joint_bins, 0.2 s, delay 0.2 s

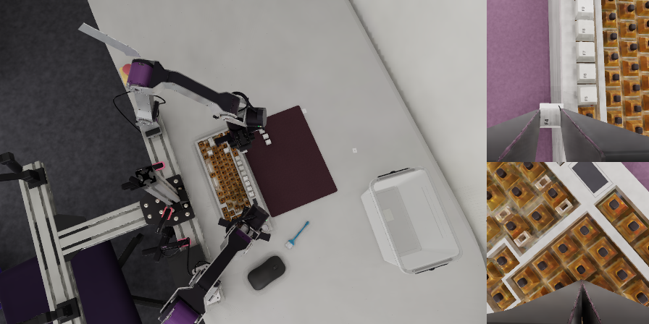R joints 31 78 27 -23 -5 -18, 188 -162 34, 17 21 -96, 77 -64 0, 0. L joints -30 102 58 -35 16 61, 274 81 67, 5 -33 -94, -100 1 -6, 14. Camera 149 -227 1201, 9 22 -97, 93 -36 0

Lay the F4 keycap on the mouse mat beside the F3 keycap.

128 128 128 128 128 128 0 133 155 159 118 130 133 0
